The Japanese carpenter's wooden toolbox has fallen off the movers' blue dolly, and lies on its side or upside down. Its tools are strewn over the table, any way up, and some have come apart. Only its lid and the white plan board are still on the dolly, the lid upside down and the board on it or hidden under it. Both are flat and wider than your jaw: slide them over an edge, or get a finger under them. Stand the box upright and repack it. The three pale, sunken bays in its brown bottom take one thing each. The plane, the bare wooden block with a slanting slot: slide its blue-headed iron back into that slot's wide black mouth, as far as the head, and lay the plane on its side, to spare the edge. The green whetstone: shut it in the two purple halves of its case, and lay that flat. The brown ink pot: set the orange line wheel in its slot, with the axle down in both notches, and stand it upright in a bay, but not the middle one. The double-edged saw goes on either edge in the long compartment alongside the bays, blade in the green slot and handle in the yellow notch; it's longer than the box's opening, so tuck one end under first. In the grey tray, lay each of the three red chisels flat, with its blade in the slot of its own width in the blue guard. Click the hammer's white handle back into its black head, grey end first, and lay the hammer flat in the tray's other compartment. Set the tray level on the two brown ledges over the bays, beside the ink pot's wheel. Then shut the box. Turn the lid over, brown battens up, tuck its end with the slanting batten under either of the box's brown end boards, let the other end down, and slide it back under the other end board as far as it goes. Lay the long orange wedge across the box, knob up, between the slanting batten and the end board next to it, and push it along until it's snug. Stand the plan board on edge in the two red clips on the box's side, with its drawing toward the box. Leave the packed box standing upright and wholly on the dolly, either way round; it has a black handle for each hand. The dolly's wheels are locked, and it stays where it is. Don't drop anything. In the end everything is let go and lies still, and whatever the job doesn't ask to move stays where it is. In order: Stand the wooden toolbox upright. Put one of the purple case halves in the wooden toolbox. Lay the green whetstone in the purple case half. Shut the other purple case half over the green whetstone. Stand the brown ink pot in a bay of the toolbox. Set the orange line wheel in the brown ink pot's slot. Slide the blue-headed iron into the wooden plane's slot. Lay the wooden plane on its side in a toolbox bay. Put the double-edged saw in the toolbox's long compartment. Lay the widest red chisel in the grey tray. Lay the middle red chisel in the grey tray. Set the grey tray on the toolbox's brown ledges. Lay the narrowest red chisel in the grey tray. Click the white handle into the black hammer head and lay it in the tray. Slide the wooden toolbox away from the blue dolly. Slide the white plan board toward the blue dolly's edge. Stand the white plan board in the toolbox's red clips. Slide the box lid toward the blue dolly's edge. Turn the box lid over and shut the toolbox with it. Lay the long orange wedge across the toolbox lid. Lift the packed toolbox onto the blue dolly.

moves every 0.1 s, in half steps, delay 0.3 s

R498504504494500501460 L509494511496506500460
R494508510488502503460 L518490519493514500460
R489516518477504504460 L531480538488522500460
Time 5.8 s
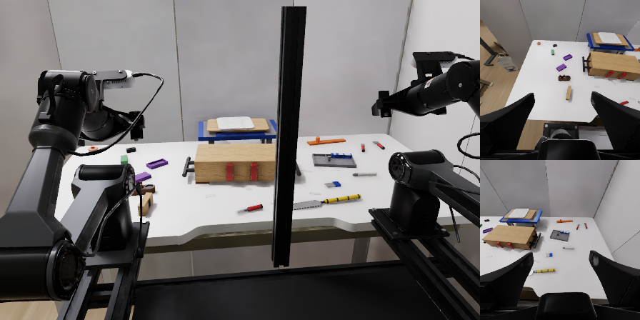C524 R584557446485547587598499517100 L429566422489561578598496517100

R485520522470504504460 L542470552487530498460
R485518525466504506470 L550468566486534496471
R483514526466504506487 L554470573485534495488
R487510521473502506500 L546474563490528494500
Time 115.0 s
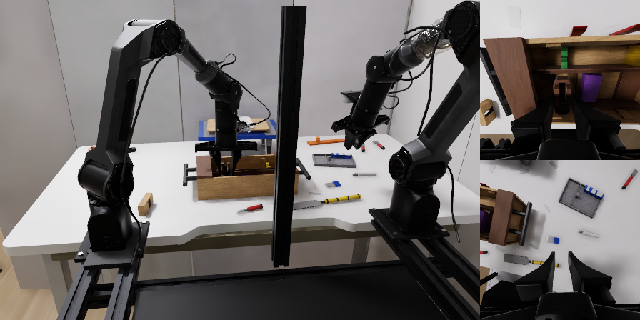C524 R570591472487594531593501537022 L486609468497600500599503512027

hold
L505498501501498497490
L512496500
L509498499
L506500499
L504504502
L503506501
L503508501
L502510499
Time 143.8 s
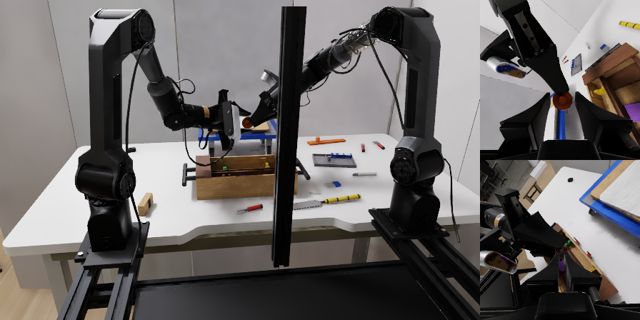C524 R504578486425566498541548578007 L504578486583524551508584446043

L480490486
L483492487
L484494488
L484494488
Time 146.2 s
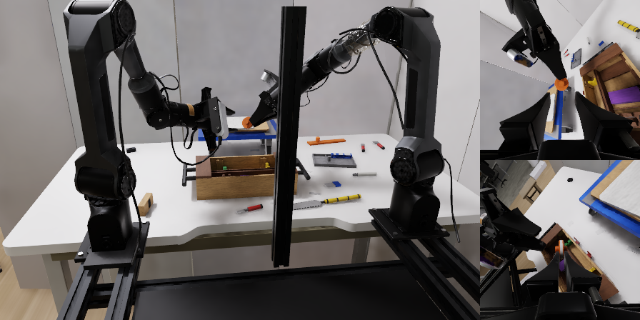C524 R504578486425566498541548578007 L492575480575528560514581444043

R489514493525464483493 L443524482464458493500
R488516491526460480493 L445524481463460492500
R488518491527458479493 L446526478463460492500
R488518491527458479493 L446526478463460492500
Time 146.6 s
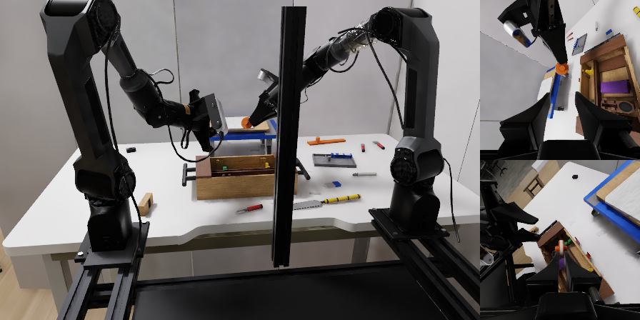C524 R503578485428569495534541584007 L484576477560538571528573438043

R488518491527458479493 L448526477463460492500
R488518491527460479493 L447526476463460492500
R489518493528460481493 L445526477463462492500
R489516493528458481493 L444526475464460493500
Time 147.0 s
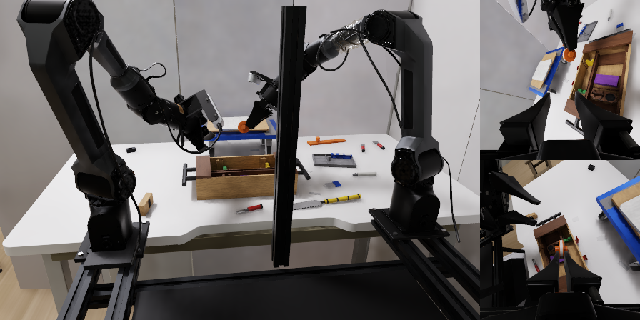C524 R501580483438578490517526595007 L475579474546548575546559434043

R490516494527458479493 L444526475463460492500
R489516493529458478493 L446522474463460492500
R489516493529458478493 L448518475464460491500
R488518495528458481493 L449516476464460491500
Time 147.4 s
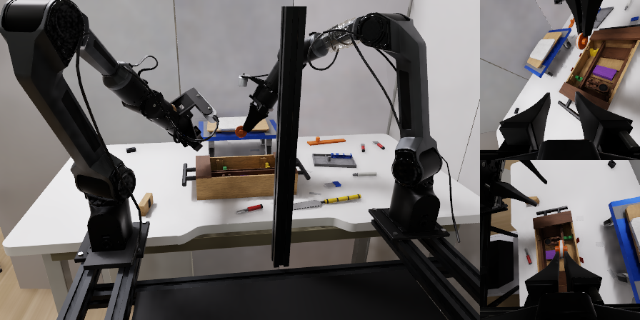C524 R498582480448585489497511599007 L466582470532560573563545436043

R488516495528460481493 L448516477465460492500
R488516495527460479493 L448516477465464492500
R488516495527460479493 L448516475464462491500
R489516497527458479493 L450514474464464491500
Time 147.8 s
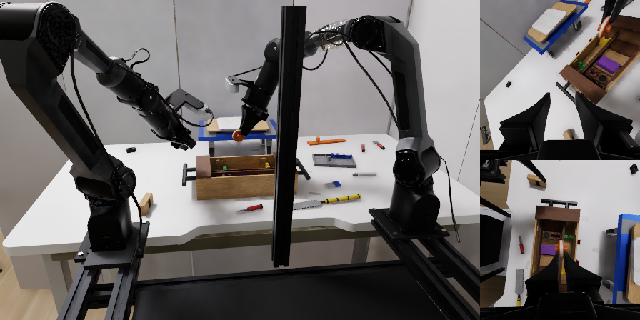C524 R497584478460591491474498597007 L457585466520572567578529445043

R489516497528458481493 L452514473464464491500
R487514498528458481493 L452514473466464490500
R486514496530458480493 L456514472466464490500
R485514497530458480493 L458516471466466490500
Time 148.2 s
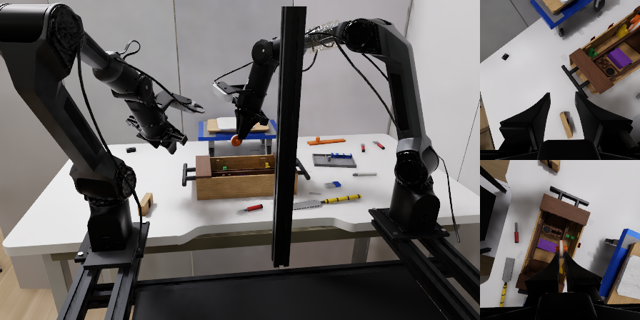C524 R495586476472596497452489587007 L447588462510582556590516460043

R487514498530458480493 L464516474469470490500
R486514499527460479493 L471514478472476491500
R486512499527460479493 L484510484480486493500
R485512497528460481493 L495506491486494496500
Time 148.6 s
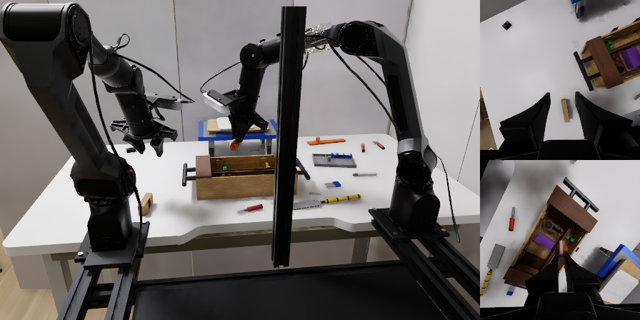C524 R493588474481598506432483571007 L439589458504590544597507478043

R485512497528458481493 L501504495492500498500
R485514497528458481493 L504502495495500499500
R486516496529458478493 L504502495495500499500
R486516496529458478493 L504504495495502499500
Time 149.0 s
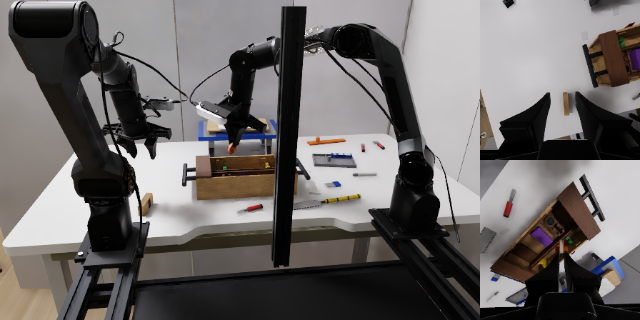C524 R491590473489598517416482551007 L435591456503593537599502487043

R486518496527458479493 L503502498
R486520496527458479493
R484520496528456481493
R482518497528456481493
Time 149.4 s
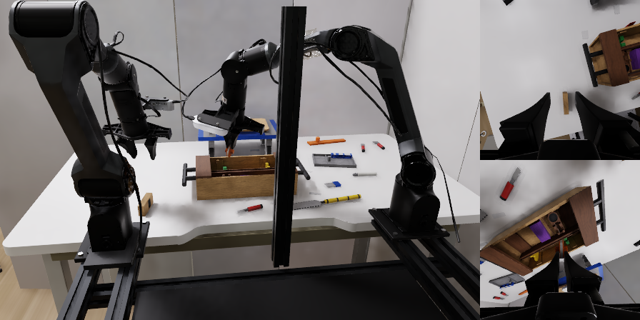C524 R489591471495596529405486529007 L436591456503593535599502487043

R482524497528458481493
R483530498527460482493
R488538503518472487493
R492538507509482492493
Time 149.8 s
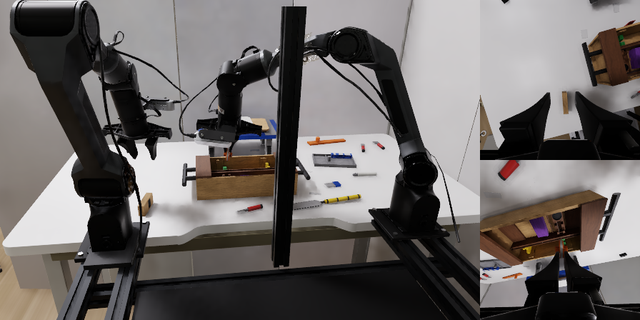C524 R487593470496591541400494505007 L436591456503594535599501487043

R495534507505490497493
R497530506503494498493
R498528508
R498528508
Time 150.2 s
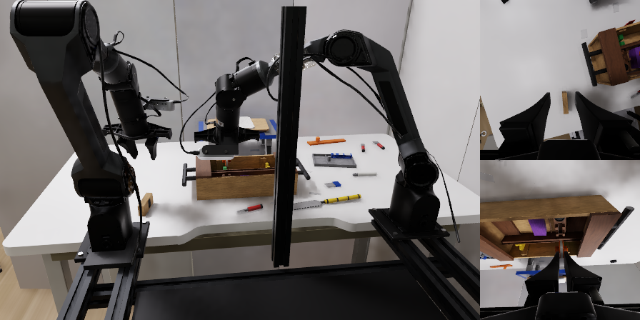C524 R486598470496587549400500491007 L436591456503594535599501486043

R500528507
R500528507
R499522505
R499516505
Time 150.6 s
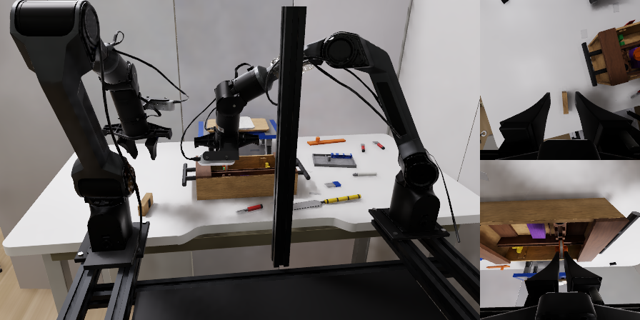C524 R486601470496587549401501489007 L436591456503594535599501486043

R499510505
R499510505
R500510504
R500508504
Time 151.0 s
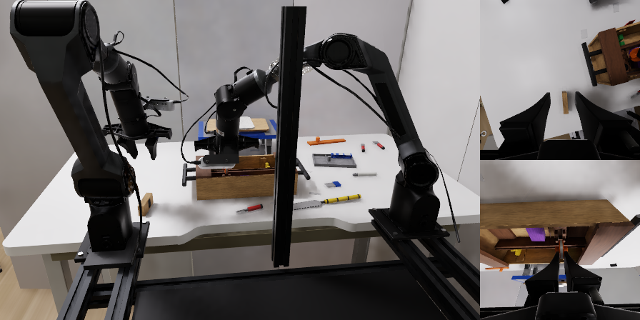C524 R486603470496587549401501489007 L436591456503594535599501486043

R499504503
R500502500
hold
hold
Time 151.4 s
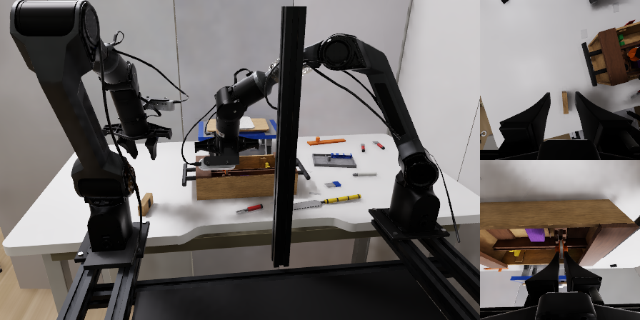C524 R486604471495587550401501489007 L436591456503594535599501486043

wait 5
R499500503501500502493
R500498504504500502493
R500500504
R499502503
R499502503
R498504501
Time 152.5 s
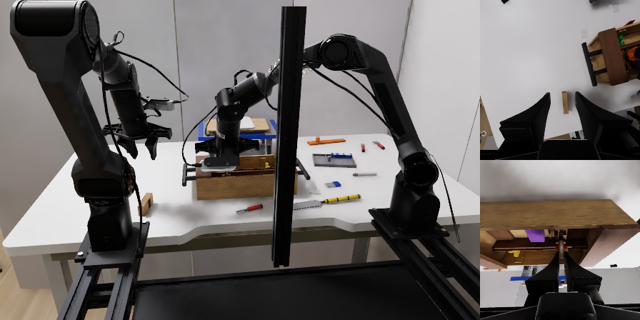C524 R486605471495586550401501488007 L436591456503594535599501486043

R499506503
R501508502
R501510502
R501510502
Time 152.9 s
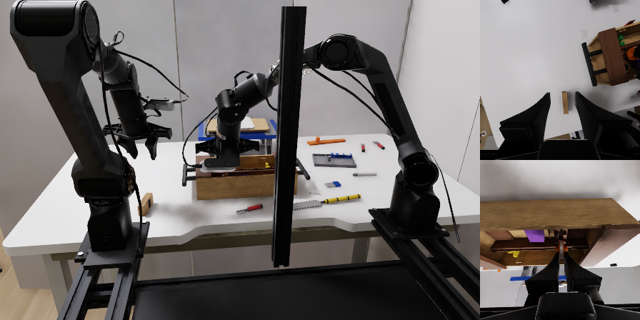C524 R486605471494586551401500488007 L436591456503594535599501486043

R500514500
R500518500
R500516500
R500516500
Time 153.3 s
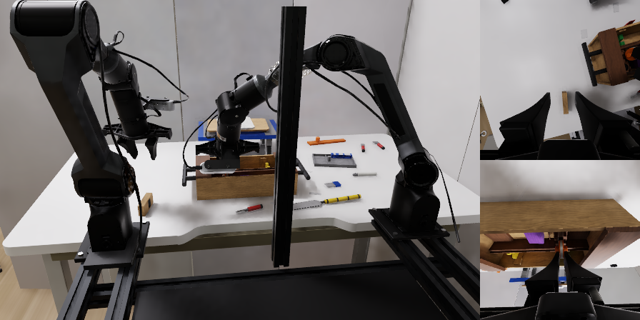C524 R486606471494586551401500488007 L436591456503594535599501486043

R500516500
R498514501
R501514502
R501516502
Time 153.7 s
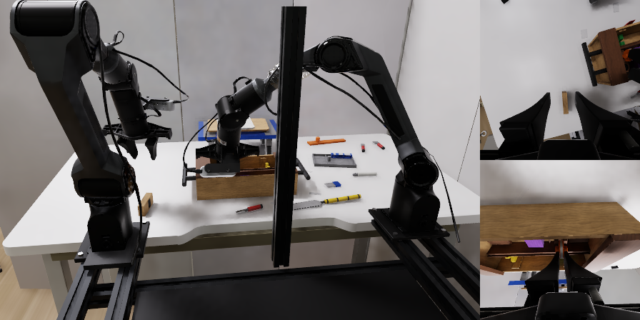C524 R486609471494586551401500488007 L436591456503594535599501486043

R500514500
R500508500
R500504500
hold
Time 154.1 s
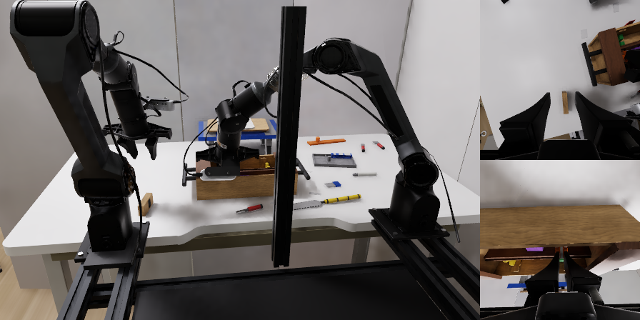C524 R486611471494586551401500488007 L436591456503594535599501486043

hold
R500502500499500498514
R500502500500500500508
hold
hold
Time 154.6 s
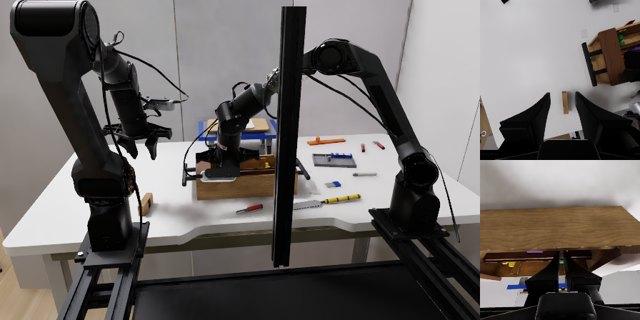C524 R486611471494586551401500488009 L436591456503594535599501486043

hold
hold
hold
hold
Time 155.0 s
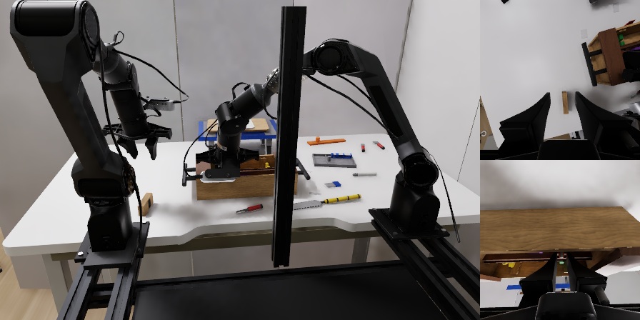C524 R486612471494586551401500488015 L436591456503594535599501486043

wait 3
R500496500
R500490500
R500486500
R499480498
R496470498
R496460498
R499446498
R497434499
R497448499
R497466499
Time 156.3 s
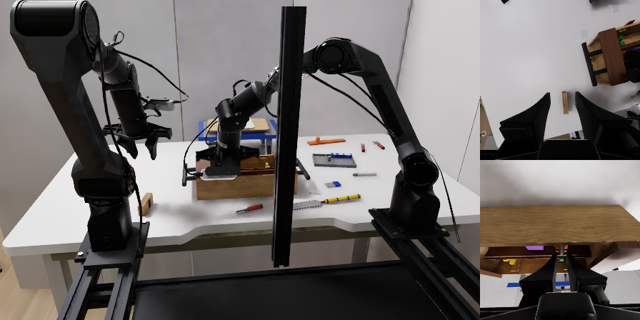C524 R486609471494586551401501488015 L436591456503594534599501486043

R498480497
R498484497
R498484497
R496484498
